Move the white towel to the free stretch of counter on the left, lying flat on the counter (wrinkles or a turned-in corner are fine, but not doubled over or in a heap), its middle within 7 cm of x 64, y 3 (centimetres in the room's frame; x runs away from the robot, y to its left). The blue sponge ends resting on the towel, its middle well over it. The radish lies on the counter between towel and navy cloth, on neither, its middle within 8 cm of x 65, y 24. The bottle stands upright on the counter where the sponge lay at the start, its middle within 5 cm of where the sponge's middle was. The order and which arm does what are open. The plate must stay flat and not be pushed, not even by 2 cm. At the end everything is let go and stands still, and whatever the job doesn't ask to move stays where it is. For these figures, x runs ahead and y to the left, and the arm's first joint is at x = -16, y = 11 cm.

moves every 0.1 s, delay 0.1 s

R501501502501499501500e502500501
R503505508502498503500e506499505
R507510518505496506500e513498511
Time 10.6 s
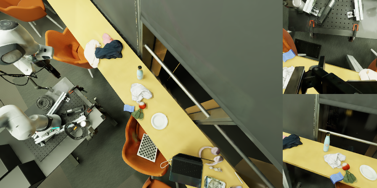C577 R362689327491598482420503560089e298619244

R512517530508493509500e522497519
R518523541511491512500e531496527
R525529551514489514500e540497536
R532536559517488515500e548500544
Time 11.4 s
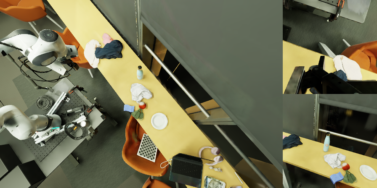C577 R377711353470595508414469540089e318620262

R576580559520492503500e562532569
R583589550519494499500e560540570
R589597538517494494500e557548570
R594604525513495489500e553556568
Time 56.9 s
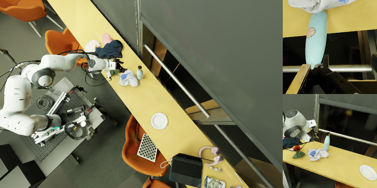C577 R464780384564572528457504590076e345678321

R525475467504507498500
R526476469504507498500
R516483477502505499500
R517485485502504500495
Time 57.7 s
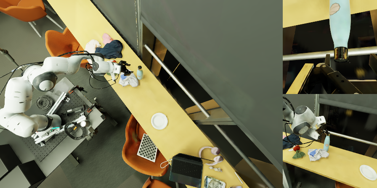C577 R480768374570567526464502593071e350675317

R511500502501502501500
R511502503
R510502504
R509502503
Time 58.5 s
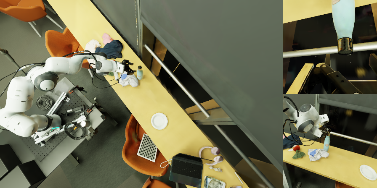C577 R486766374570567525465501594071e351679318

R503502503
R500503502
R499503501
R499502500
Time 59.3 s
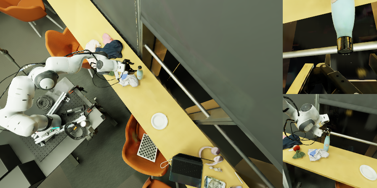C577 R487766375570567525465501594071e350682319

hold
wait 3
R504506502
R509511504
R515519507
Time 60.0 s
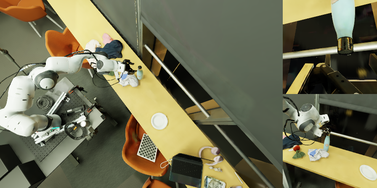C577 R487767376569568525466500594071e350684319

R520523508
R522524509
R519519507
R518515507
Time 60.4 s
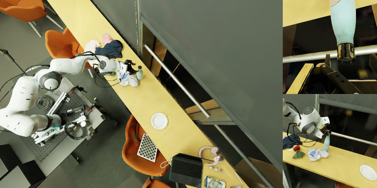C577 R491774377569568525467500594071e352691319

R516512507
R515509506
R513506505
R513506504
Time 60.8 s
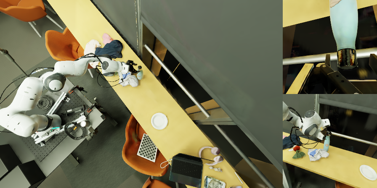C577 R493777379569568525466500594071e354698319

R512505503
R512505502
R511504501
R510504501
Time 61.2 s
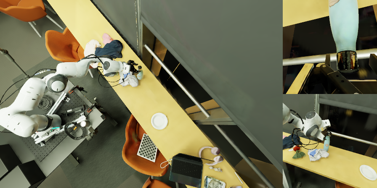C577 R495779380569568525466500594071e356702318

R509502501
R508501500
R507500499500500499460
R506499499500500499460
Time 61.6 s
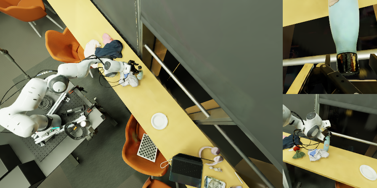C577 R496780380569567525466500594068e357704317

R505499498500500499460
R505498498499500499460
R505499498499500499460
R503499499500500500463
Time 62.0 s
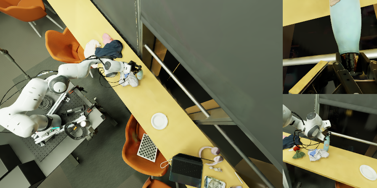C577 R497780380570567525466500594038e357704316

R502499499500500500463
R501499499500500500463
hold
hold
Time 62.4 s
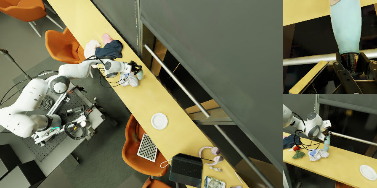C577 R498780380570567525466500594038e358704316

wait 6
R500485500
R500471500
R499456499
R499445498
R494444490499501501490
R490447483498502501490
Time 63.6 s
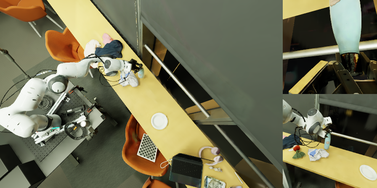C577 R500768381571565526466499594038e357698317

R484463468498505502490
R479479457498508502490
R475491448498510503490
R474495443498511501490
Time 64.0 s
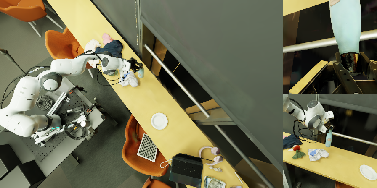C577 R498760373572566521472499596038e353688318

R473495442498511501490
R473493442499511500490
R473491443499511500490
R474489443500511500490
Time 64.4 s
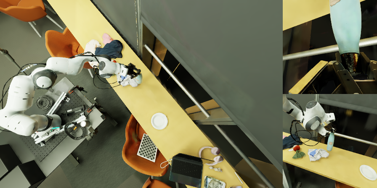C577 R494762358573567513483500599038e349681320

R474490443500511500490
R474491444500511500490
R474493444500511500490
R474495445500511499490
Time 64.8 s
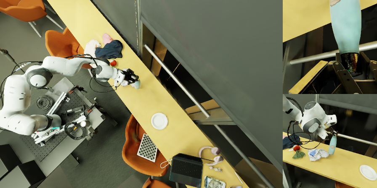C577 R490762343574568505493500600038e345676320

R474498445500511499490
R475500446500511499490
R475502447500511499490
R475503449500511499490
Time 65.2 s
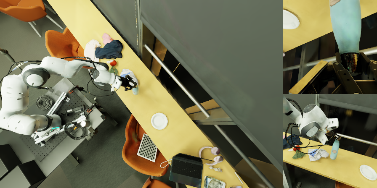C577 R486765328574567496504501600038e344673320

R475503450501511499490
R475504450501511499490
R476504450501511499490
R477503449501511500490
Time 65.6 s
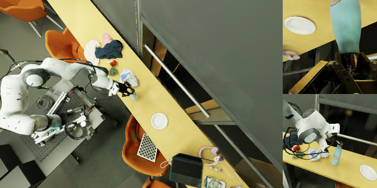C577 R481770315573567488514502599038e345672319

R479503450501511499490
R480502454502510499490e519474475
R482499463502508499490e519474475
R485499470501505500490
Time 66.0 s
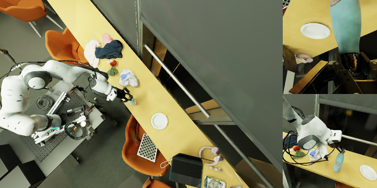C577 R477775303572567482524501597038e349670316

R487496475
R487495479
R488494484
R489495488e501486491
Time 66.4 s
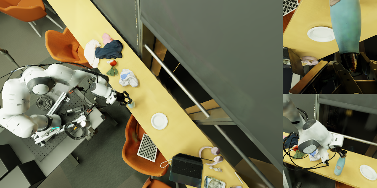C577 R476778297571568481526501597038e354668310

R489495493e497491497
R489496495
R489497494
R491498494
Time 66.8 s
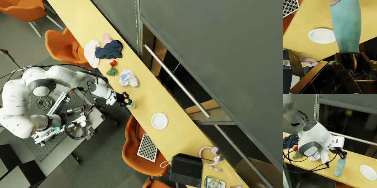C577 R475779297571568482525500597038e356667309

R492499494
R493500494499502498490
R494499493499502498490e497500503
R494499492
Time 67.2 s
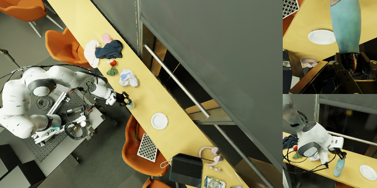C577 R475780297571568482526499597038e356667309

R494499493
R494499492
R494499492
R494499492
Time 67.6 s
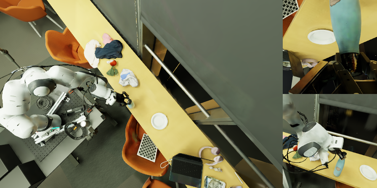C577 R475780297571568482526499597038e356667309

R494499493
R495499494
R496499496
R498498498
